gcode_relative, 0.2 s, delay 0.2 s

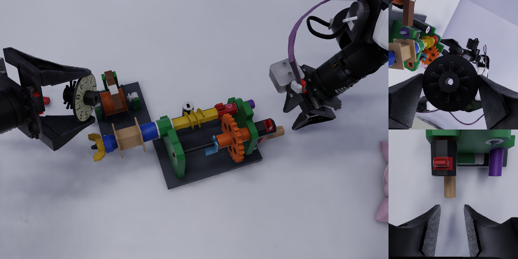R 365 -207 82, -19 61 -77, 95 33 2, 32. L 331 153 193, 62 -70 -35, 46 -3 89, 75. Camera 3 12 706, 47 -5 -88, -1 -100 5

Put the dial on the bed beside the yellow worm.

T2 G91 G1 X-4.9 Y-2.2 Z0.9 A-0.8 B0.5 C-0.6 S34.6
